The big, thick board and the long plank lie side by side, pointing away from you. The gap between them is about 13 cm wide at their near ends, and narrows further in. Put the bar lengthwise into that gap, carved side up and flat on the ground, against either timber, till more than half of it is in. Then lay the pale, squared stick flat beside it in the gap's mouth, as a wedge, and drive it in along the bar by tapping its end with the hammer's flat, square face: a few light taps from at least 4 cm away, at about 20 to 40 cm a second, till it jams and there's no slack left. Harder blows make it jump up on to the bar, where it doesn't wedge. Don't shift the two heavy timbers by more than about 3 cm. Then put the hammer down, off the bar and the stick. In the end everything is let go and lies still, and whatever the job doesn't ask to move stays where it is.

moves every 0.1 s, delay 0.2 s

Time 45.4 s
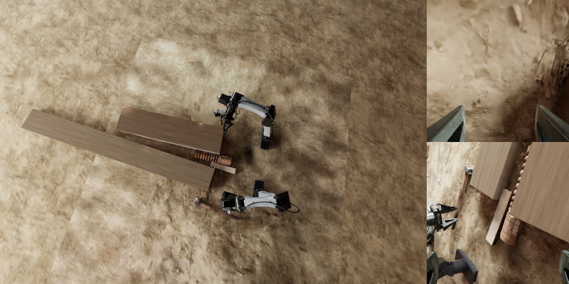C578 R519769334463557426487575565098 L526814210474596507407473525057

L496498482511475495500
L496499483511474496500
L496498483511474496500
L497499483512474496506
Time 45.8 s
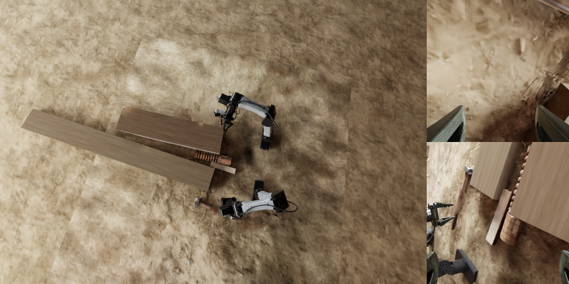C578 R519769334463557426487575565098 L524813202474596509403474498057

L496498482512474497506
L496499483512474497506
L496499484512474497500
L496499484513474497505
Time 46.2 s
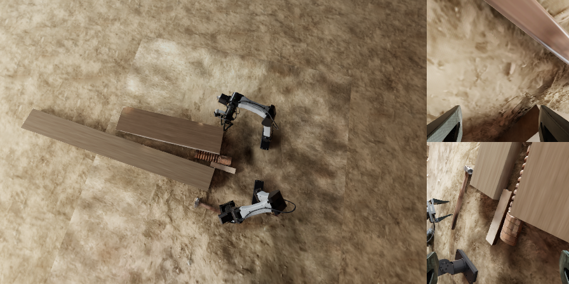C578 R519769334463557426487575565098 L522812194472596510407476471063

L496499484513474497500
L495498483513474497505
L495498484513474497500
L496499485512475497505
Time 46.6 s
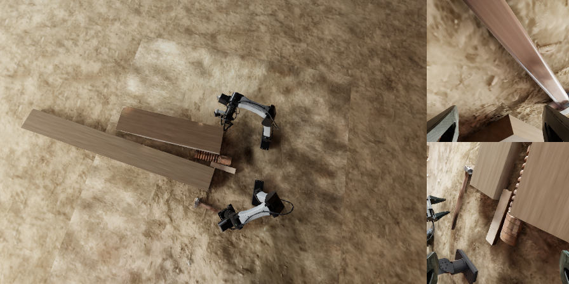C578 R519769334463557426487575565098 L520811187470595511418481446069

L497500488512477497500
L498501491511480497500
L499501497509486497500
L499501499508489497500
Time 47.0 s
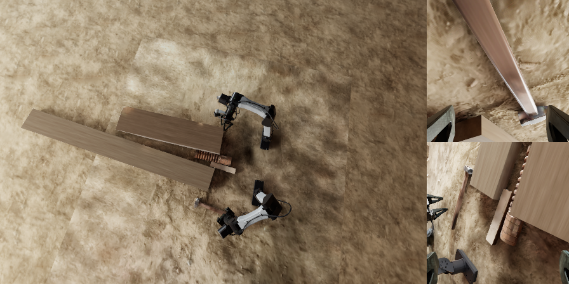C578 R519769334463557426487575565098 L519810180468594512433486427074

L499501498507489498500
L499502496507489498500
L500502496508489498500
L499502496508489498500
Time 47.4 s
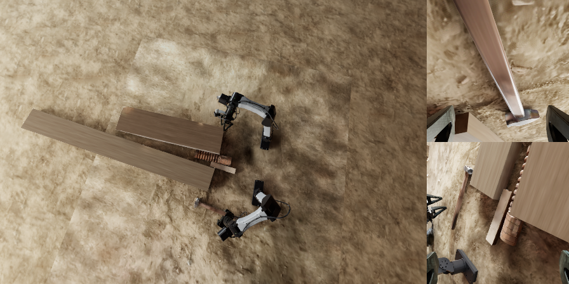C578 R519769334463557426487575565098 L518809178468594513440490421074

L499502498507490498500
L500502502506493498500
L501502504505495498500
L501502504505497498500
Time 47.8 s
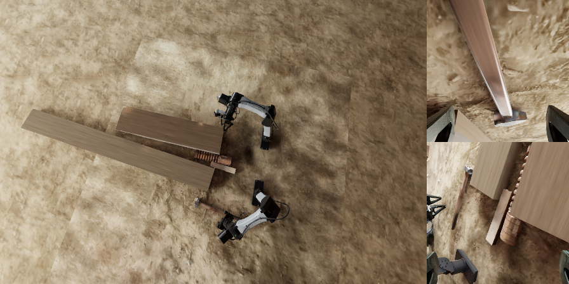C578 R519769334463557426487575565098 L517809175466593513448493415074

L501502504504497498500
L501503504504497498500
L501503504503498498500
L501502503
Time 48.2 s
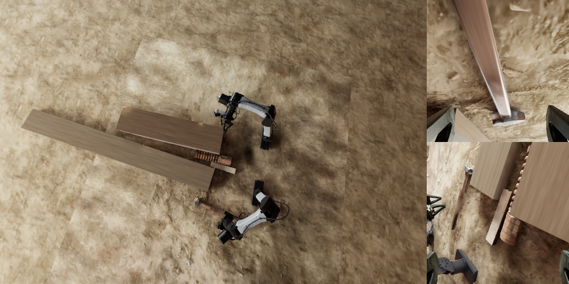C578 R519769334463557426487575565098 L517809175467593513450494414074

L500501502
hold
hold
L498515501
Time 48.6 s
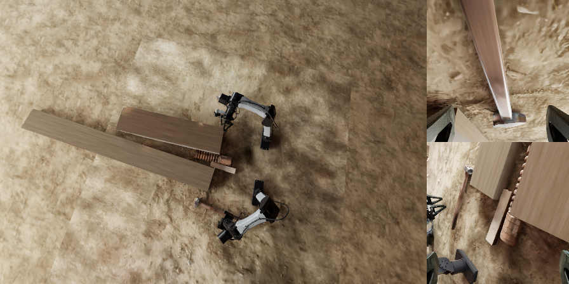C578 R519769334463557426487575565098 L518810176468593515451497413074

L497530501
L499541503
L506537509503500496500
L505531510503500497500
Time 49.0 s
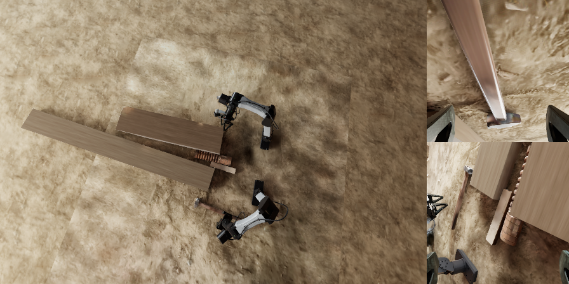C578 R519769334463557426487575565098 L515813174465593513452494413074

L502527509
L502528510502501498500
L504527511502501497500
L504522511502501497500
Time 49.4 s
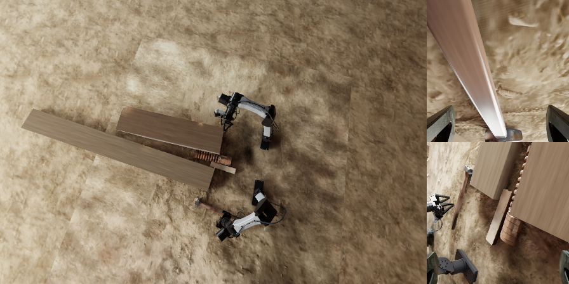C578 R519769334463557426487575565098 L514820174465593514452495412074

L505519510502501497500
L505518509501501497500
L505518509
L505518509
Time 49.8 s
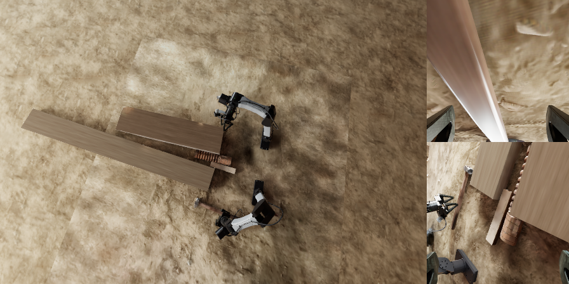C578 R519769334463557426487575565098 L514826175466593515452496412074

L506518508
L507515508
L508513508
L507510507
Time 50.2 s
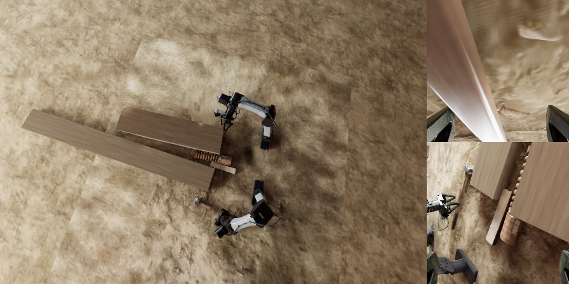C578 R519769334463557426487575565098 L513829176466593515452496412074

L507510507
L507510507
L507510507
L506507505
L504504502
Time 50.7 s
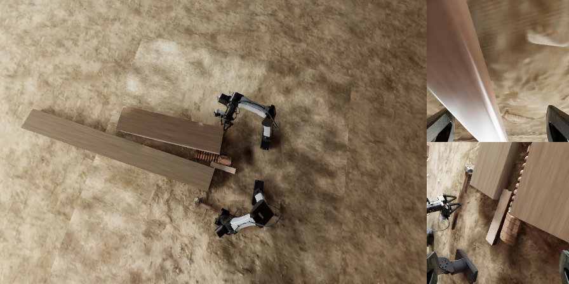C578 R519769334463557426487575565098 L513830177467593515452497412074

L502502500
hold
hold
hold
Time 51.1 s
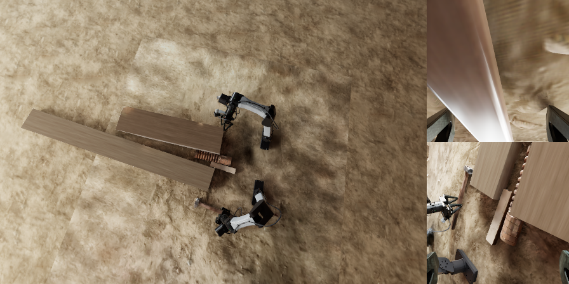C578 R519769334463557426487575565098 L514831178468593516451498413074

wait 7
L501501500500500500460
L501501500500500500460
L501500500501500500460
L500500500500500500465
L500500500500500500470
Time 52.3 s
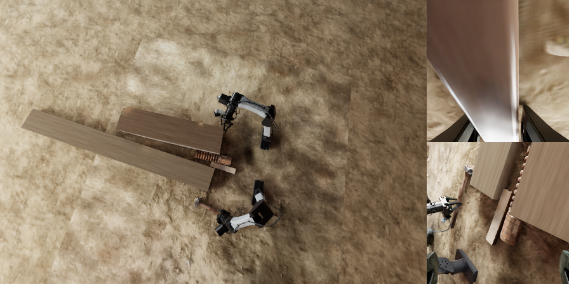C578 R519769334463557426487575565098 L514832178468593516451498413035

L500499500501501500470
L501500501501501500470
L496498493500500501490
L493498486500498501490
L493490488
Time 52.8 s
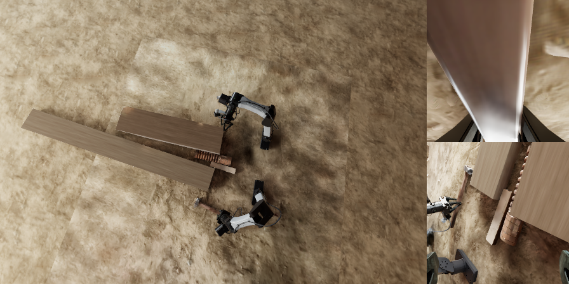C578 R519769334463557426487575565098 L514832177468593515452498412031

L495482491
L496463495
L494445494499500503490
L491430492497501506490
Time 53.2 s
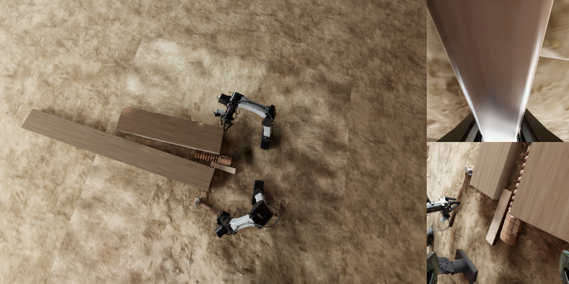C578 R519769334463557426487575565098 L515831176471594517453501412029

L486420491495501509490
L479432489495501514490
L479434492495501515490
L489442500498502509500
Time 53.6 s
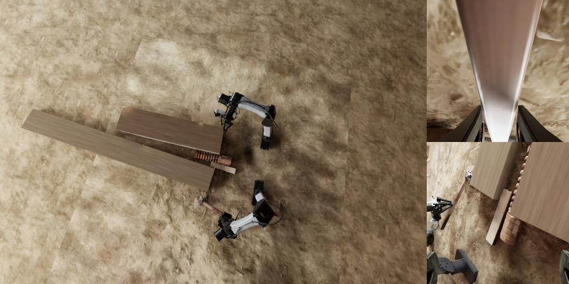C578 R519769334463557426487575565098 L518820177480596519453508412028

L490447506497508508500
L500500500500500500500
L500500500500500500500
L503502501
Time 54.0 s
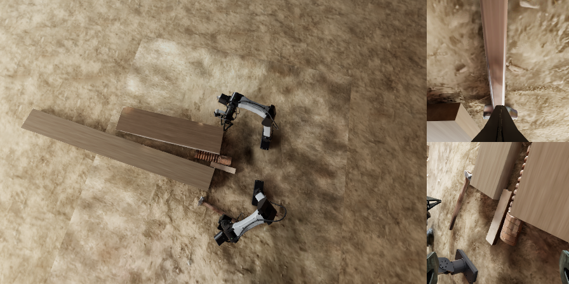C578 R519769334463557426487575565098 L516805176475595517451503413000

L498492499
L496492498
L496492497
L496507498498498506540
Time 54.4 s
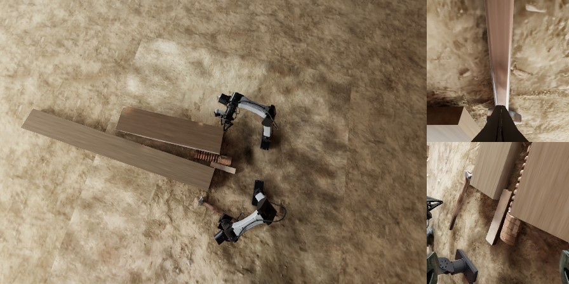C578 R519769334463557426487575565098 L517807177477595519450505413000

L497521499497497510540
L503533503498497511540
L505520505500497509526
L500513505501497507516
L493510503501498506500
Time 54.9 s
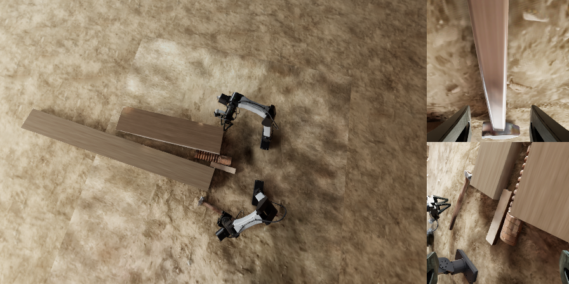C578 R519769334463557426487575565098 L517816177471595515450499413048

L492511503501498504500
L495508503502498503500
L496511505503498501500
L495512506503498501500
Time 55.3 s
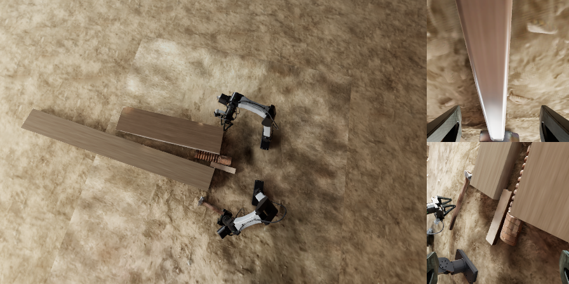C578 R519769334463557426487575565098 L517823177467593513451495413064

L494512506503499501500
L495511506503499501500
L495509505503499501500
L496509505503499501500
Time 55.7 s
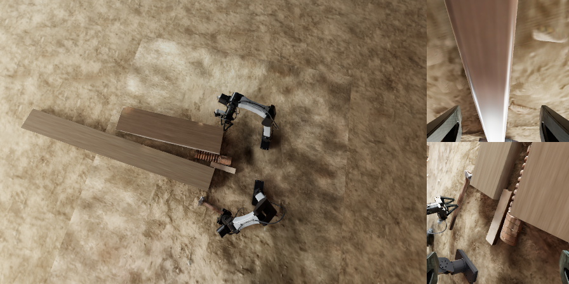C578 R519769334463557426487575565098 L516826177467593513452495413064

L495509505503499501500
L496508506503499501500
L496505506502499502500
L497502505502499502500
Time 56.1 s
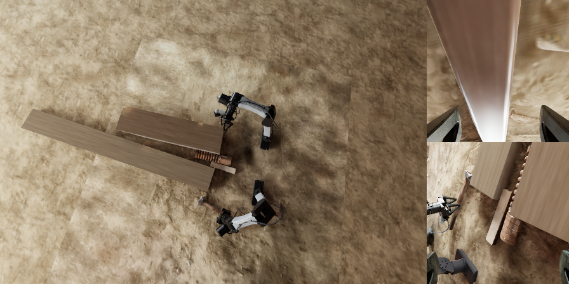C578 R519769334463557426487575565098 L515829177467593513452496413064

L497500505502499501500
L496499504502499501500
L496499504502499502500
L497499503502498502500
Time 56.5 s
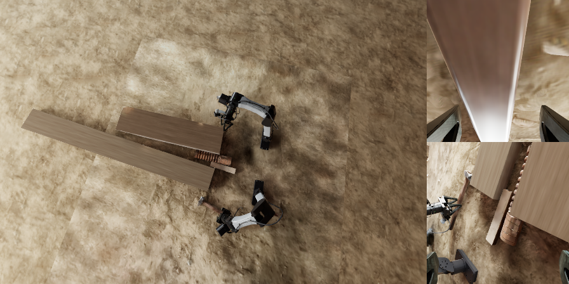C578 R519769334463557426487575565098 L515830178467593513452495413064

L497499503
L498499503
L498499502
hold
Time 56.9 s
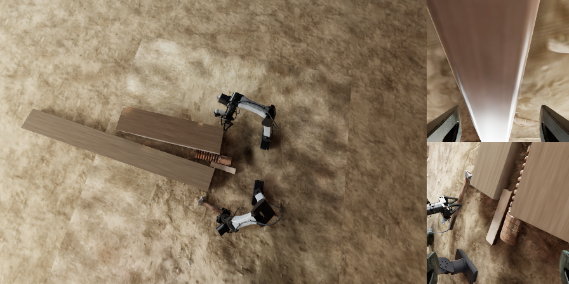C578 R519769334463557426487575565098 L515831178466593514453496412064

hold
hold
hold
L502498499498501495500
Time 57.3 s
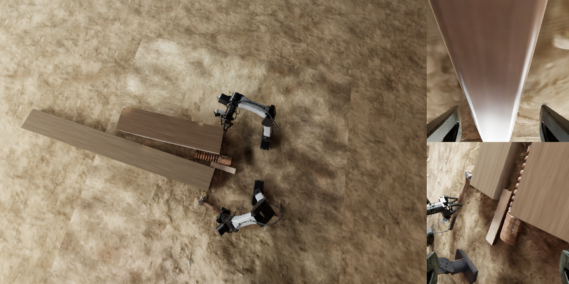C578 R519769334463557426487575565098 L514831179465593515453496412064

L503498498495502491500
L501497495495502493500
L496496489494501497500
L497497489495500498500
L497498490496500498500
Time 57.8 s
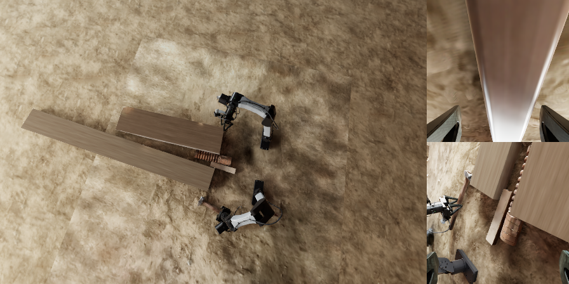C578 R519769334463557426487575565098 L515830181470594515451499413064

L497498491496500498500
L497497491497500499500
L497498493
L498499496
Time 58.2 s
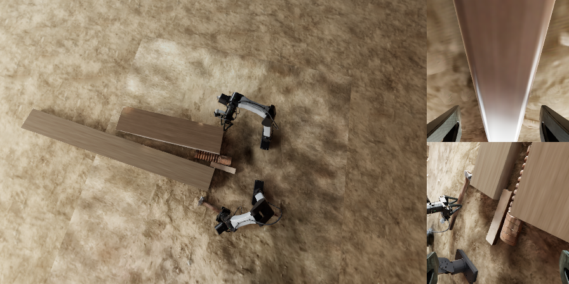C578 R519769334463557426487575565098 L515830179471595514451498413064

L500500497
hold
hold
hold
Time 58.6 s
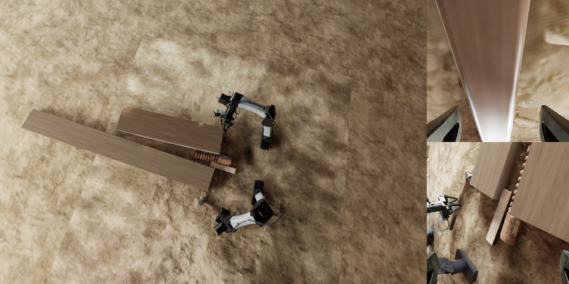C578 R519769334463557426487575565098 L515830178472595512451497413064

hold
L502502501500501499500
L504504502
L506506502500502498500
L506505502
L506506502500501498491
L505505502500501498491
L505505503500501498485
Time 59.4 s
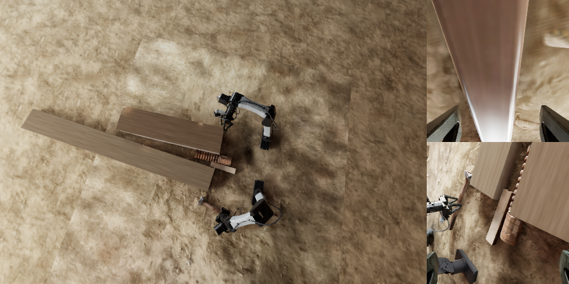C578 R519769334463557426487575565098 L515830178473595512450497413062

L505505503500501499489
L504504503501501499460
L505504503501500499460
L504504502501500499473
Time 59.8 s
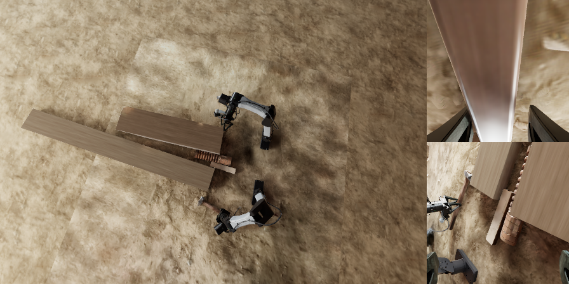C578 R519769334463557426487575565098 L515831178473596512450497413037

L504504503501500499472
L504504503501500499472
L504503503
L504504503
